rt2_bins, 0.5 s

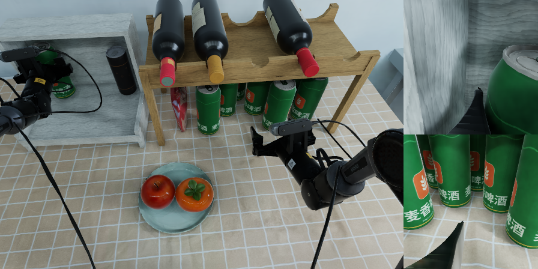R 415 -245 79, 96 12 -27, 13 -99 0, 98. L 672 352 166, 99 14 -10, 14 -99 4, 65. Camera 13 -37 595, 62 -4 -79, -10 -99 -3

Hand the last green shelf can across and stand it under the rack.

0 116 156 139 128 128 154 1 105 114 159 130 121 117 126
